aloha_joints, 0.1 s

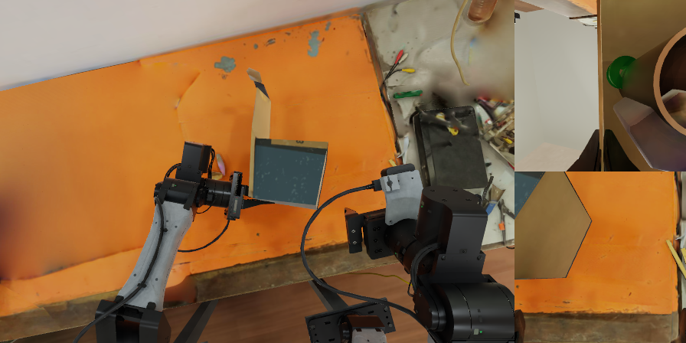R joints -13 77 98 -83 -6 -10, 277 -275 312, 47 0 -88, -2 -100 -1, 98. L joints -24 127 96 -46 77 -101, 338 -103 151, -36 -91 -21, 93 -37 3, 3. Camera 307 -84 890, 13 -1 -99, -23 -97 -2
[-0.423, 2.221, 1.677, -0.801, 1.350, -1.769, 0.03, -0.226, 1.341, 1.707, -1.453, -0.110, -0.182, 1.00]

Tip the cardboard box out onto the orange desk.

[-0.489, 2.253, 1.795, -0.931, 1.051, -1.782, 0.00, -0.226, 1.341, 1.707, -1.453, -0.110, -0.182, 1.00]
